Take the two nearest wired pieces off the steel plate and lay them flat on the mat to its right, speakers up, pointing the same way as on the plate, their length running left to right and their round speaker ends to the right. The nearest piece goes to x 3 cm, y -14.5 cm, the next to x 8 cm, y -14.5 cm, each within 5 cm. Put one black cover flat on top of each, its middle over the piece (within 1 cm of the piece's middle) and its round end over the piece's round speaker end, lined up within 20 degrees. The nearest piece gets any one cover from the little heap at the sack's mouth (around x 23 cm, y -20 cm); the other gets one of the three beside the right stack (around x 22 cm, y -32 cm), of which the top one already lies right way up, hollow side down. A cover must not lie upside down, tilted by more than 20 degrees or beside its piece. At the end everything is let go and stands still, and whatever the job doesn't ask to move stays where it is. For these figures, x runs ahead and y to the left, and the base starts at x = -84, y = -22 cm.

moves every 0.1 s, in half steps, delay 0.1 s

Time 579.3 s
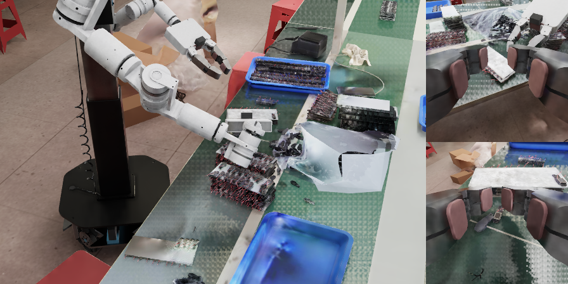C534 R527774693499549587600504499023e452700612 L508740731566546441432504426047e381731842 E500528

hold
hold
hold
hold
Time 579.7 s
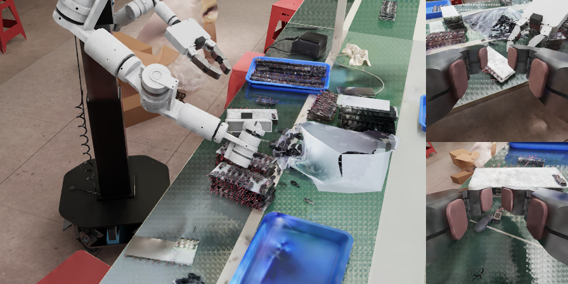C534 R527774693499549587600504499023e452700612 L508740731566546441432504426047e381731842 E500528

hold
hold
hold
hold
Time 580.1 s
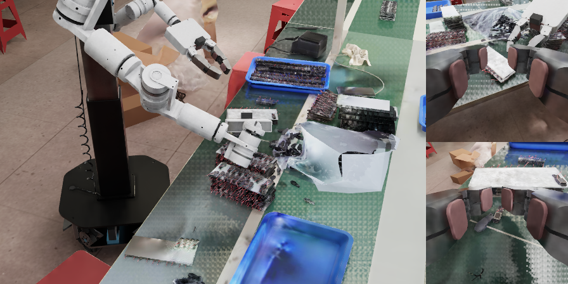C534 R527774693499549587600504499023e452700612 L508740731566546441432504426047e381731842 E500528

hold
hold
hold
hold
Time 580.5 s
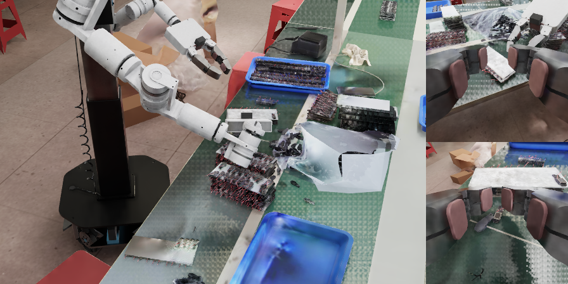C534 R527774693499549587600504499023e452700612 L508740731566546441432504426048e381731842 E500528

hold
hold
hold
hold
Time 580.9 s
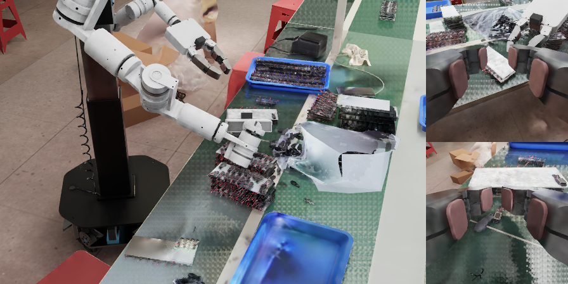C534 R527774693499549587600504499023e452700612 L508740731566546441432504426048e381731842 E500528

hold
hold
hold
hold
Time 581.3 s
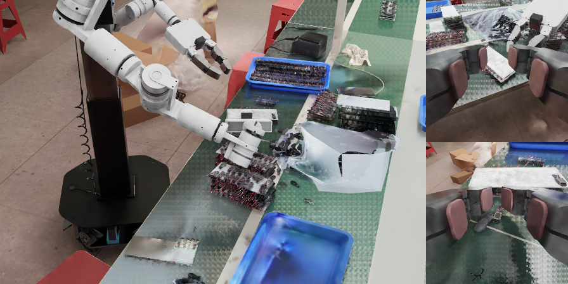C534 R527774693499549587600504499023e452700612 L508740731566546441432504426048e381731842 E500528

hold
hold
hold
hold
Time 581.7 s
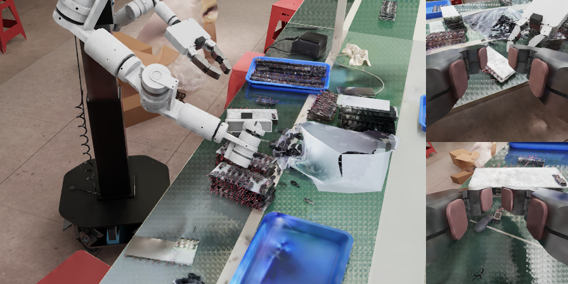C534 R527774693499549587600504499023e452700612 L508740731566546441432504426047e381731842 E500528

hold
hold
hold
hold
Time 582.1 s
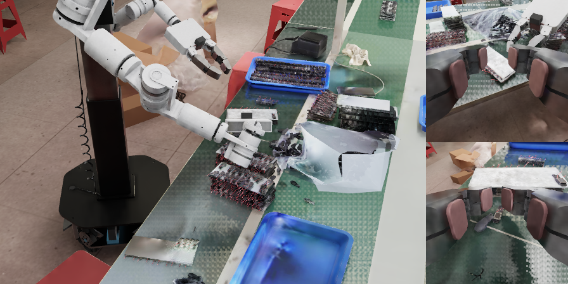C534 R527774693499549587600504499023e452700612 L508740731566546441432504426047e381731842 E500528

hold
hold
hold
hold
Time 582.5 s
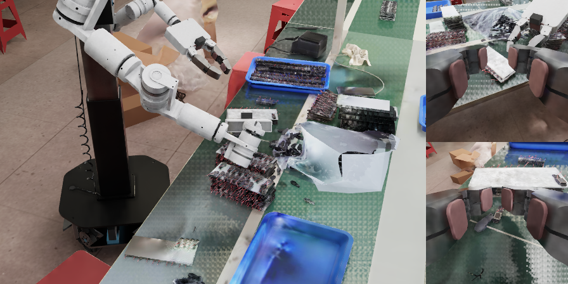C534 R527774693499549587600504499023e452700612 L508740731566546441432504426047e381731842 E500528

hold
hold
hold
hold
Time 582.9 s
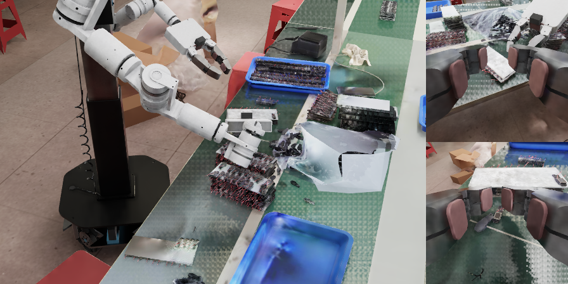C534 R527774693499549587600504499023e452700612 L508740731566546441432504426047e381731842 E500528

hold
hold
hold
hold
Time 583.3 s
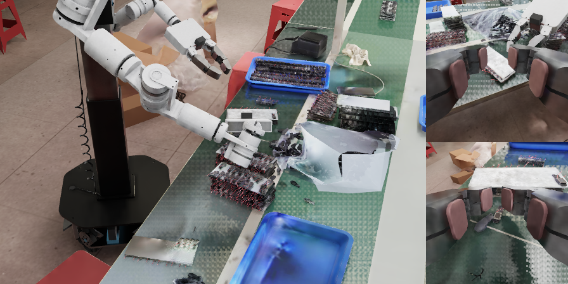C534 R527774693499549587600504499023e452700612 L508740731566546441432504426046e381731842 E500528

hold
hold
hold
hold
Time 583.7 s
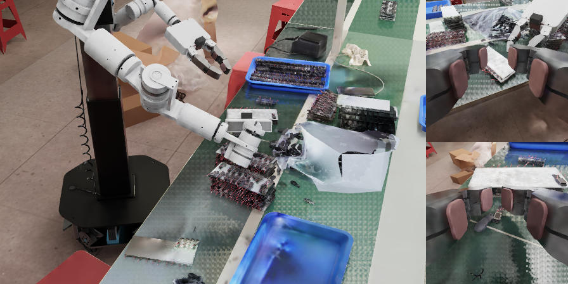C534 R527774693499549587600504499023e452700612 L508740731566546441432504426046e381731842 E500528

hold
hold
hold
hold
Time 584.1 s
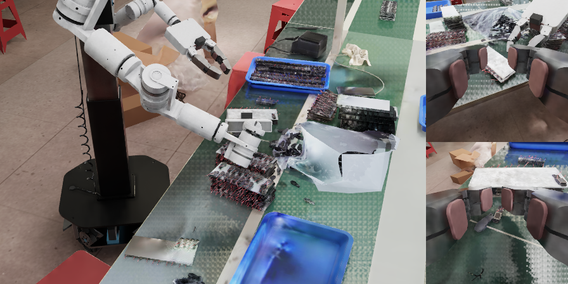C534 R527774693499549587600504499023e452700612 L508740731566546441432504426046e381731842 E500528

hold
hold
hold
hold
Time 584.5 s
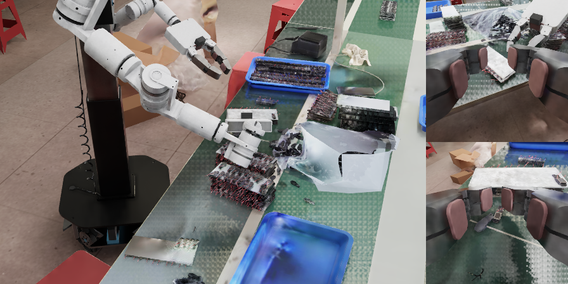C534 R527774693499549587600504499023e452700612 L508740731566546441432504426046e381731842 E500528

hold
hold
hold
hold
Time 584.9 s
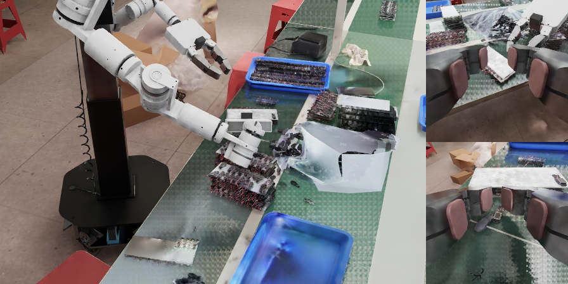C534 R527774693499549587600504499023e452700612 L508740731566546441432504426045e381731842 E500528

hold
hold
hold
hold
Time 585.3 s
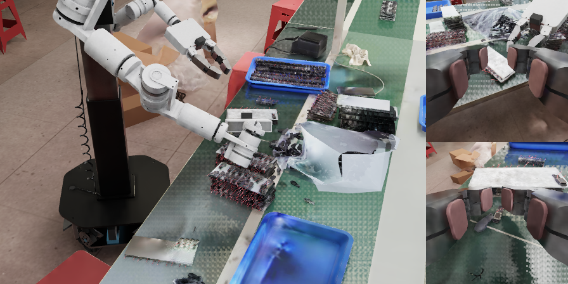C534 R527774693499549587600504499023e452700612 L508740731566546441432504426045e381731842 E500528

hold
hold
hold
hold
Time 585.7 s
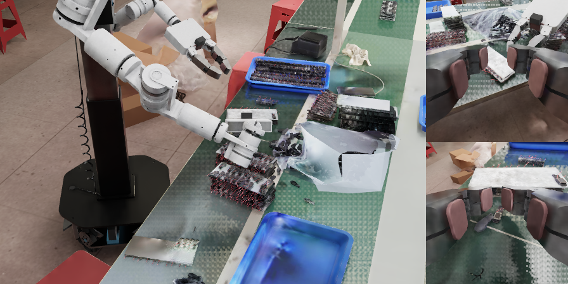C534 R527774693499549587600504499023e452700612 L508740731566546441432504426045e381731842 E500528

hold
hold
hold
hold
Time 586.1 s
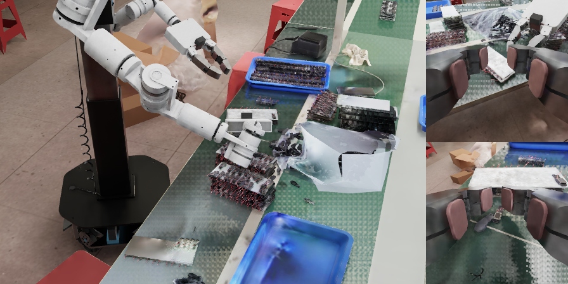C534 R527774693499549587600504499023e452700612 L508740731566546441432504426045e381731842 E500528

hold
hold
hold
hold
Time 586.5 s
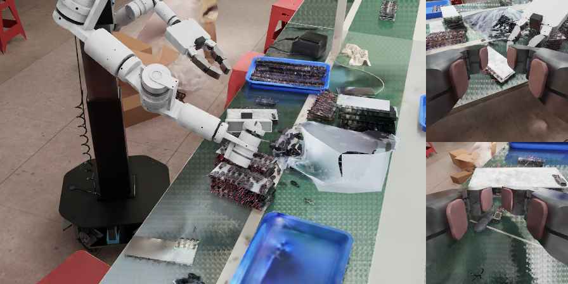C534 R527774693499549587600504499023e452700612 L508740731566546441432504426045e381731842 E500528

hold
hold
R499490496500504500500
R499478494502510500500
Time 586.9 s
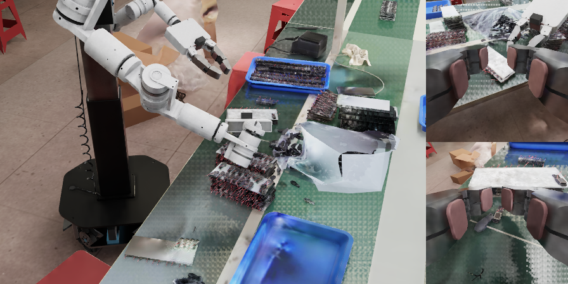C534 R527774694499549587600504499023e451700610 L508740731567546441432504426046e381731842 E500528

R495474489502512498500
R493474489502512498500
R495484491502506500500
R495486491502512500500
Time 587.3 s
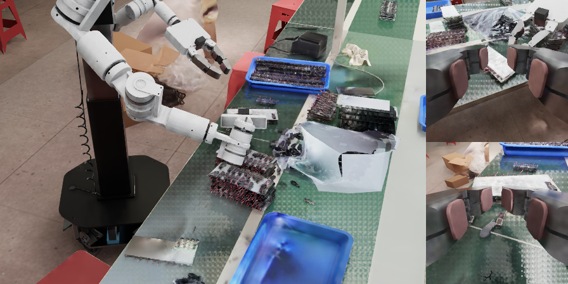C534 R526769692506547588600504492023e440702601 L508740731566546441432504426046e381731842 E500528

R497478492504524499500
R487482488504520499500
R484486486504524501500
R488480484506532499500
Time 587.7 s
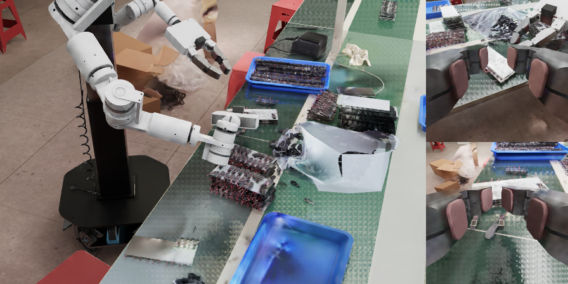C534 R526764691519545587597503477023e425703593 L508740730566546441432504426046e381731842 E500528

R478488481506532497506
R480494481506532497506
R478500483506532499500
R478504485506534499500
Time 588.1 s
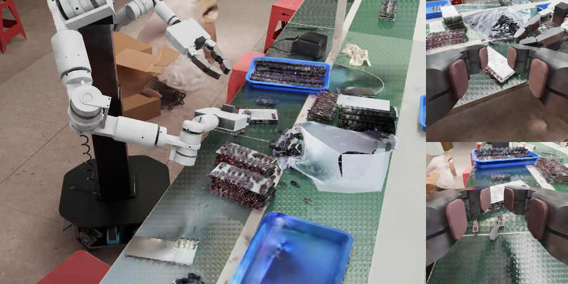C534 R525761688542539582589503454029e400703585 L508740731566546441432504426046e381731842 E500528

R479510489506534497504e385506516
R477514493506532497506e388518536
R481518493506532497500
R485522492506532497500
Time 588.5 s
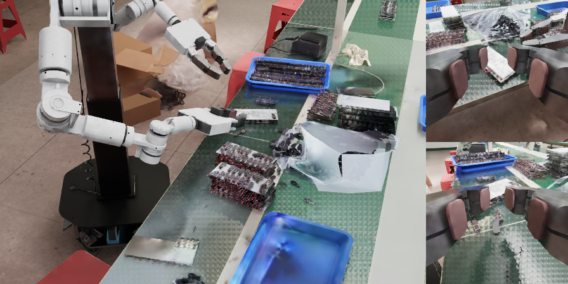C534 R522762684562534570574502433033e378703588 L508740730566546441432504427047e381731842 E500528

R486516496506520499500
R490514499504514499505
R497518496502516496500
R494518497504518499500
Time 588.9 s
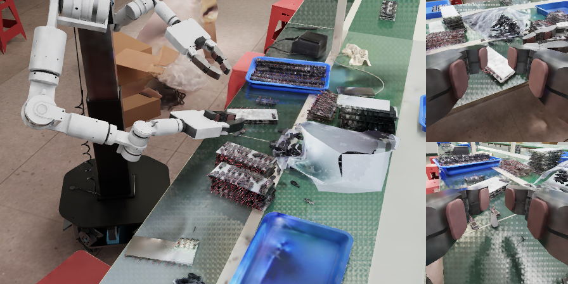C534 R521765682574530560563502422037e364708599 L508740730566546441432504427047e381731842 E500528

R494516497504516499500
R498508498502510498500
R498508500
R498512500500504500500
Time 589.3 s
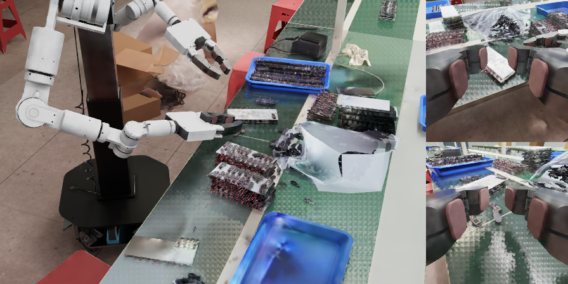C534 R520768682579528554556503417037e356712610 L508740730566546441432504427047e381731842 E500528

R500512498
R500510500502504500500
R501510496e491508525
R498508500
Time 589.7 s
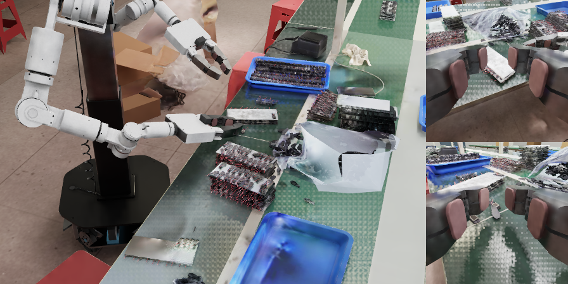C534 R520771682580528552554503416037e355713613 L508740730566546441432504427048e381731842 E500528

R500506498500504498500
R500506500
R500508500e497502508
R500506498
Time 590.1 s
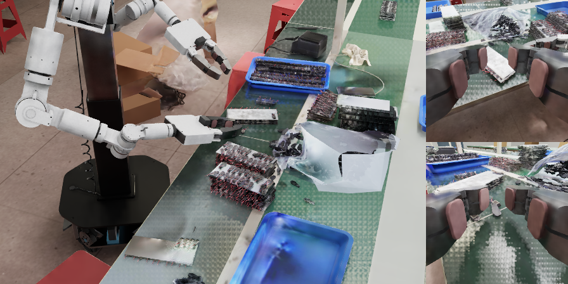C534 R520772681582528551552503415037e353714618 L508740730566546441432504427048e381731842 E500528

R498506498500502500500
R500504500
R500504500
R500504500
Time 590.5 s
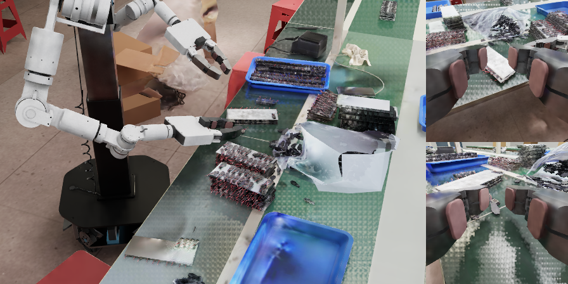C534 R519773681582528550552502414037e353714619 L508740730566546441432504427048e381731842 E500528

R500506500500502500500
R500504498
R498504500
R500504500500502500500
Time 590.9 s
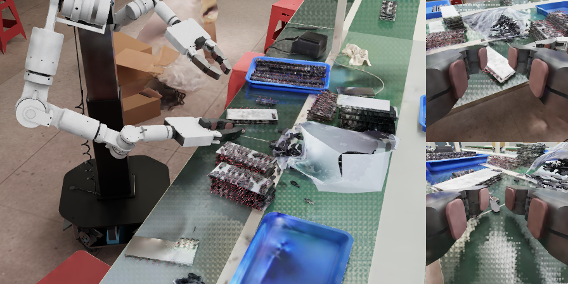C534 R519774681582527549551502414037e353715620 L508740730566546441432504427048e381731842 E500528

R500504500
R500504500
hold
Re497502510
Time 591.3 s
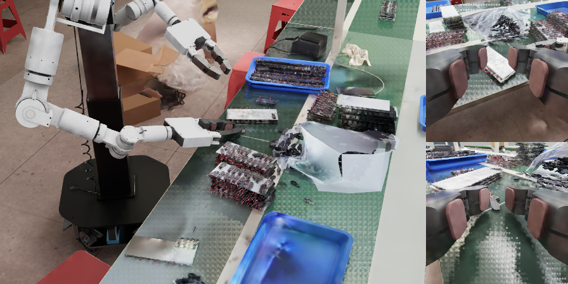C534 R519775681583528549550503414037e352715621 L508740730566546441432504427047e381731842 E500528

Re497502510
hold
hold
hold
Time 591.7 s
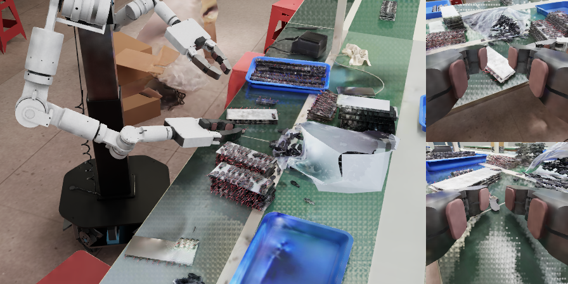C534 R520775681583527549550503413037e352716622 L508740730566546441432504427047e381731842 E500528

hold
hold
hold
hold
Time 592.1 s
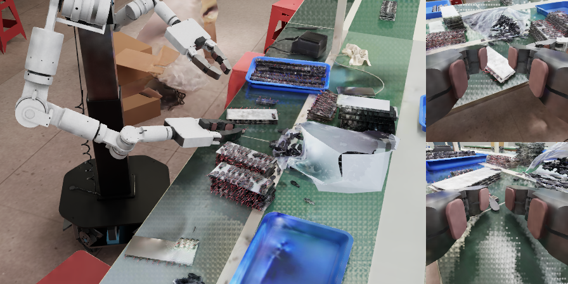C534 R520775681583527549550502413037e352716622 L508740730566546441432504427048e381731842 E500528

hold
hold
hold
hold
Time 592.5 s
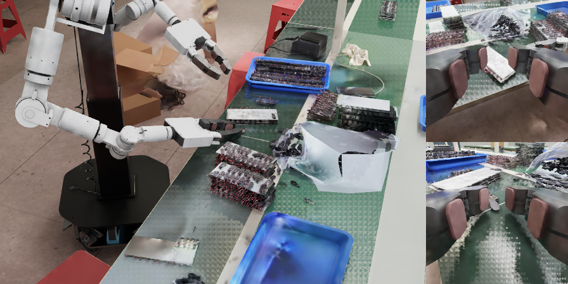C534 R520775681583527549550502413037e352716622 L508740730566546441432504427046e381731842 E500528

hold
hold
hold
hold
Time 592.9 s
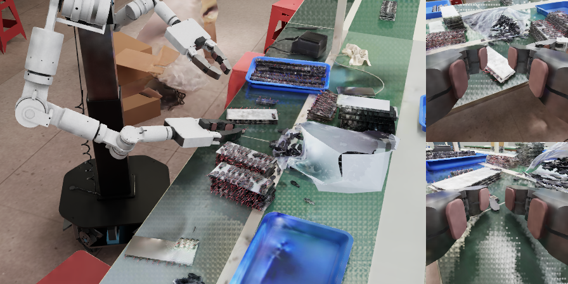C534 R520775681583527549550502413037e352716622 L508740730566546441432504427046e381731842 E500528

hold
hold
hold
hold
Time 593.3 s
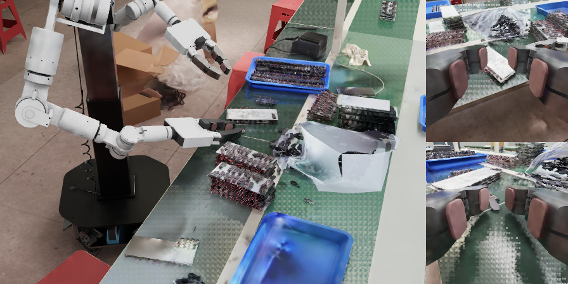C534 R520775681583527549550502413037e352716622 L508740730566546441432504427047e381731842 E500528

hold
hold
hold
hold
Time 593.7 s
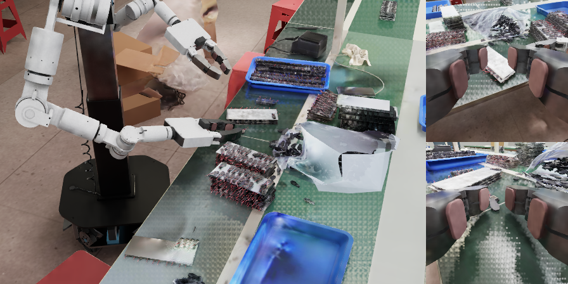C534 R520775681583527549550502413037e352716622 L508740730566546441432504427046e381731842 E500528

hold
hold
hold
hold
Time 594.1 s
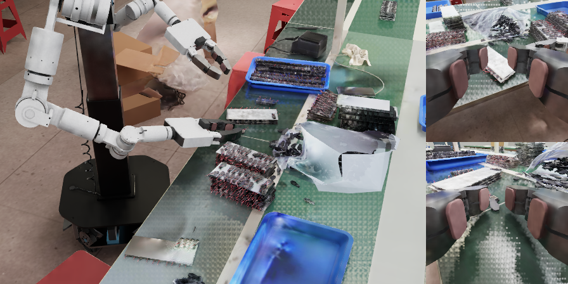C534 R520775681583527549550502413037e352716622 L508740730566546441432504427045e381731842 E500528

hold
hold
hold
hold
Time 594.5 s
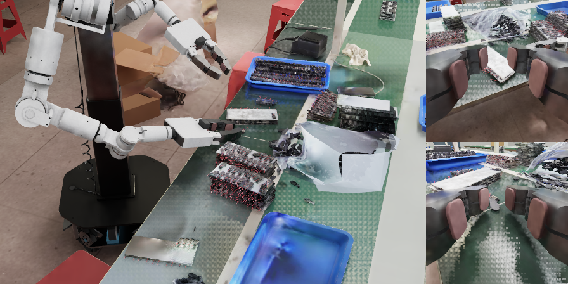C534 R520775681583527549550502413037e352716622 L508740730566546441432504427045e381731842 E500528

hold
hold
hold
hold
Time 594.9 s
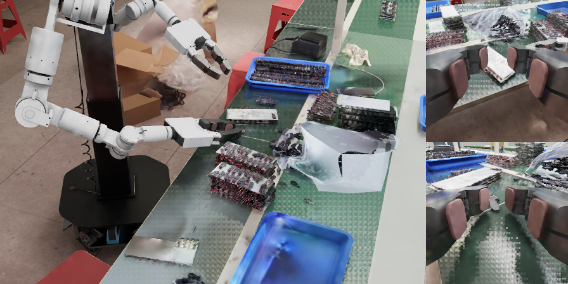C534 R520775681583527549550502413037e352716622 L508740730566546441432504427045e381731842 E500528

hold
hold
hold
hold
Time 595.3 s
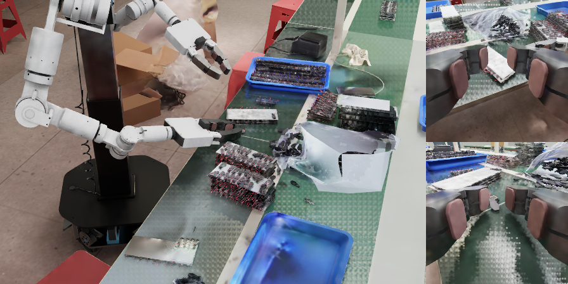C534 R520775681583527549550502413037e352716622 L508740730566546441432504427045e381731842 E500528

hold
hold
hold
hold
